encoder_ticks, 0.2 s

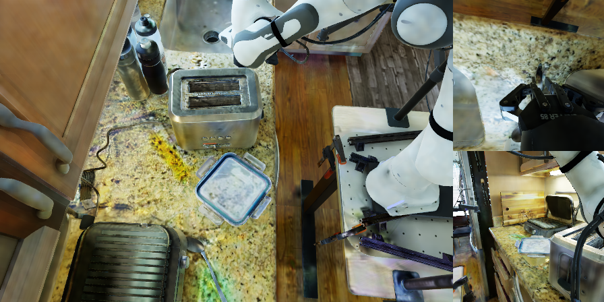R joints -37 24 3 -117 4 139 -44, 488 -327 23, -1 6 -100, -10 99 6, 32. Camera 494 360 850, 3 -45 -89, -100 -8 0
1627,2318,2077,722,2092,3625,1548,32

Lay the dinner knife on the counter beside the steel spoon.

1637,2320,2069,700,2078,3660,1565,32
